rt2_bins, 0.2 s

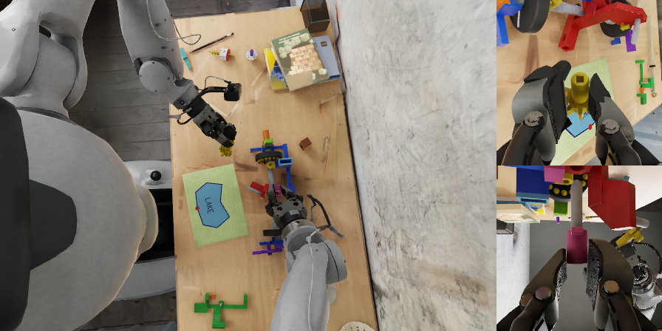R 395 48 173, -13 69 -71, -98 -19 0, 16. L 280 197 150, 59 -64 -49, -13 -67 73, 13. Camera 310 -26 949, 2 19 -98, 99 -10 0

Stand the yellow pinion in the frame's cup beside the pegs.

0 128 128 128 128 128 128 255 145 119 131 148 83 89 255
